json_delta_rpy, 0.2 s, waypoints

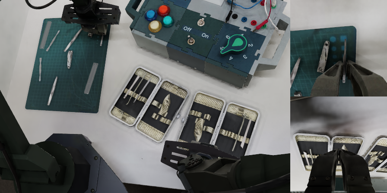R 67 -2 52, 29 0 -96, 22 97 7, 0. L 400 276 15, 2 0 -100, -10 -100 0, 3. Camera -4 -1 712, 28 19 -94, 5 -98 -18

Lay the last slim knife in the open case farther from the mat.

{"right": {"position": {"x": 0.2, "y": 0.2, "z": 0.1}}, "left": {"position": {"x": -1.1, "y": 0.0, "z": 8.0}, "rotation": {"roll": 0.0, "pitch": 0.2, "yaw": 0.0}, "grip": 0.01}}
